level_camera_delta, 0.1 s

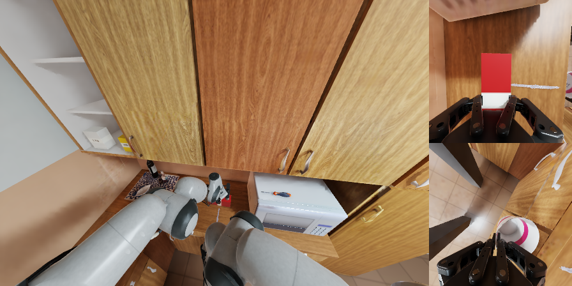R -5 1117 246, -1 99 13, -30 -13 94, 7. L 27 970 573, 12 98 14, -16 16 -97, 55. Camera 1068, -1 57 82, 100 2 0

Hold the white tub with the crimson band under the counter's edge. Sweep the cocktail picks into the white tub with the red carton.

R502500513501500497493 L500500498500500500515
